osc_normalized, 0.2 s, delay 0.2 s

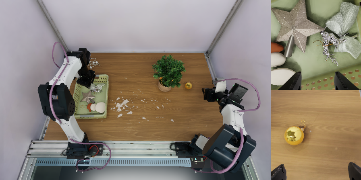R 310 -416 136, 81 8 -59, 9 -100 -1, 63. L 353 303 124, 2 4 -100, 95 -31 0, 34. Camera -112 19 849, 51 0 -86, 0 -100 0

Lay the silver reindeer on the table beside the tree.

[-0.002, 0.001, -0.001, 0.000, 0.000, 0.000, -0.45, 0.035, -0.065, -0.022, 0.010, 0.017, 0.198, 0.24]
